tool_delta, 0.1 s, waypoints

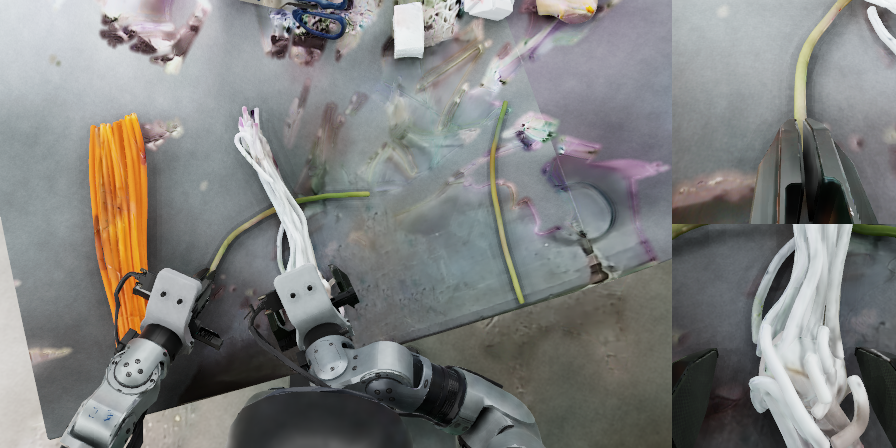R -44 836 61, -26 72 64, 92 -1 39, 75. L -167 841 72, 35 59 73, 90 -1 -43, 2. Camera 853, 0 99 16, 100 0 0

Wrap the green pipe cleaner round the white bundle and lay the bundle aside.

R500500500500500500437 L500499500500500500498
